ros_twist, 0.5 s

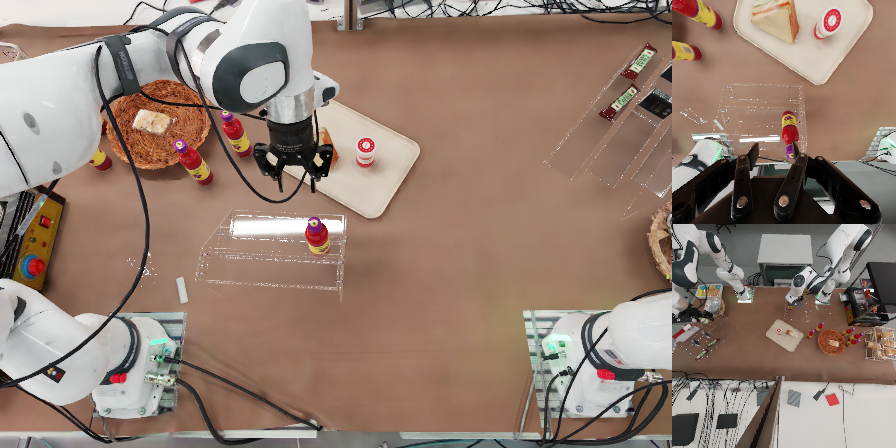R 289 -405 304, -34 1 -94, -2 -100 -1, 58. Camera -34 -499 1008, 33 3 -94, 0 -100 -3

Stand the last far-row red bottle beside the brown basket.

twist: {linear: {x: -0.065, y: -0.046, z: -0.018}, angular: {x: 0.00, y: 0.00, z: 0.00}}
gripper: {position: 0.058}
